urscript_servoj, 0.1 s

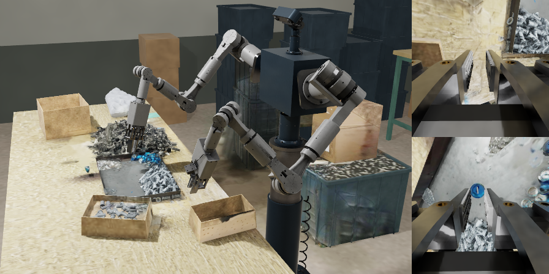R joints -49 95 105 -92 14 111 64, 584 -201 103, 28 17 -95, -73 -61 -32, 17. L joints 43 82 -88 -97 -56 109 -52, 471 263 120, 12 -48 -87, 3 -88 48, 16. Camera 942 1674 845, -32 -88 -34, -94 35 0
servoj([-0.8489, 1.6542, 1.8257, -1.5982, 0.2514, 1.9409, 1.1237]) # right
rq_move(201) # right
servoj([0.7568, 1.4379, -1.5280, -1.6923, -0.9697, 1.9021, -0.9009]) # left
rq_move(203) # left

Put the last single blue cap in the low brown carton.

servoj([-0.8932, 1.6452, 1.7631, -1.6465, 0.3318, 1.8446, 0.9634]) # right
rq_move(214) # right
servoj([0.6740, 1.4978, -1.4927, -1.5572, -0.9204, 1.7798, -0.8232]) # left
rq_move(189) # left
